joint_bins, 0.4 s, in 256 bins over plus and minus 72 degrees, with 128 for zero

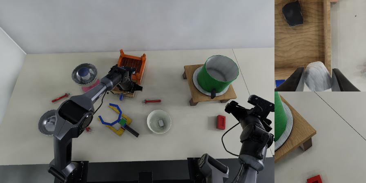R joints -35 50 -34 0 30 0, 207 -454 226, 60 -45 -66, -60 -80 0, 100. L joints -31 124 -95 -5 53 -12, 395 36 78, 14 -16 -98, -32 -94 11, 28. Camera -1 -2 857, 44 0 -90, -2 -100 -1

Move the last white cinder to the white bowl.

128 128 128 128 128 128 255 105 121 133 132 130 141 55
